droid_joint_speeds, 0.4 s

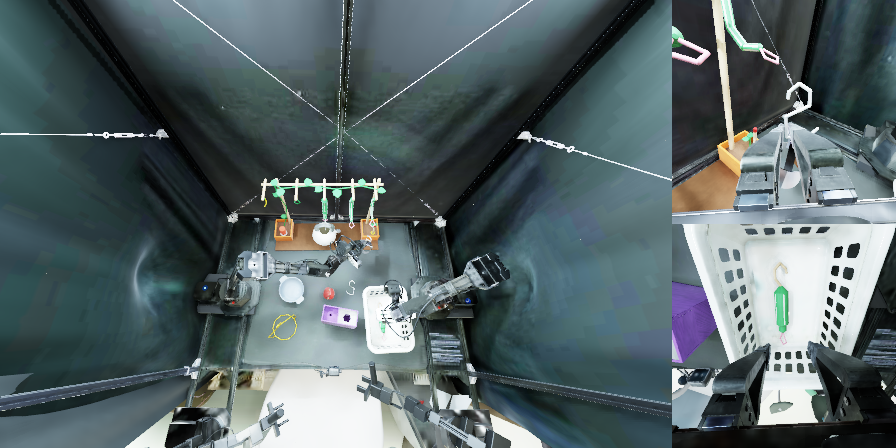R joints 23 -16 34 0 70 110, -110 -230 155, 0 1 -100, 7 -100 -1, 42. L joints 9 27 9 -44 -48 26, 205 -124 226, 62 -78 3, -78 -61 16, 3. Camera -217 19 1254, 44 -1 -90, 2 -100 2

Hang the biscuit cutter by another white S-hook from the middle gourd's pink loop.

[0.00, 0.00, 0.00, 0.00, 0.00, 0.00, 0.30, -0.13, 0.01, -0.27, -0.75, -0.56, 0.66, 1.00]
